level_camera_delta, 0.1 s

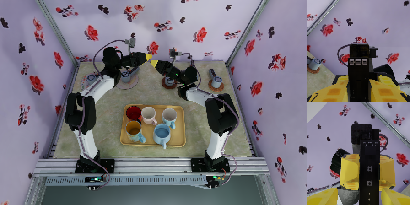R 0 601 578, -90 -34 29, -4 71 70, 47. L -17 589 604, 98 -13 17, 3 -72 -69, 19. Camera 960, 1 86 51, 100 -1 0

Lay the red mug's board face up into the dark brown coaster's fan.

R498507505498501498499 L500500500500500500481
